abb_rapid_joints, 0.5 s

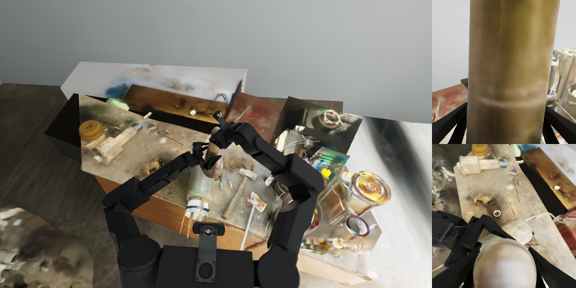R joints -88 24 57 -98 -83 -16 74, 493 7 446, 43 62 -66, 82 -58 0, 53. L joints 56 -35 -54 106 65 1 -20, 494 10 342, 54 -84 1, -84 -54 0, 77. Camera -111 -26 1152, 62 3 -78, 7 -100 1
T_ROB_R: MoveAbsJ [-88.2,24.4,57.3,-97.8,-82.7,-16.0,74.4], vmax, fine, tool0;
T_ROB_R: g_MoveTo 53.4;
T_ROB_L: MoveAbsJ [55.8,-34.6,-54.4,106.5,65.5,1.2,-19.9], vmax, fine, tool0;
T_ROB_L: g_MoveTo 76.8;

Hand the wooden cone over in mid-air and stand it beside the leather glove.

T_ROB_R: MoveAbsJ [-88.0,24.4,57.5,-97.6,-82.8,-15.6,74.2], vmax, fine, tool0;
T_ROB_R: g_MoveTo 74.0;
T_ROB_L: MoveAbsJ [55.7,-34.6,-53.9,107.0,65.7,1.5,-20.4], vmax, fine, tool0;
T_ROB_L: g_MoveTo 54.0;
